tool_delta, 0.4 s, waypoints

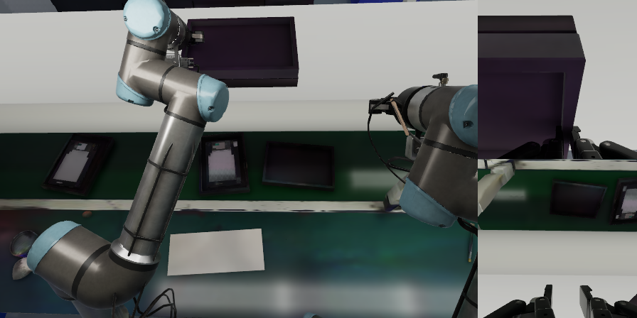R 297 535 469, 2 71 71, -100 0 3, 34. L -172 545 721, 2 71 70, -100 0 3, 12. Camera 1223, -4 84 53, 100 5 0

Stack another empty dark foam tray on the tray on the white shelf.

R545496550501499501499 L495501486500500500523
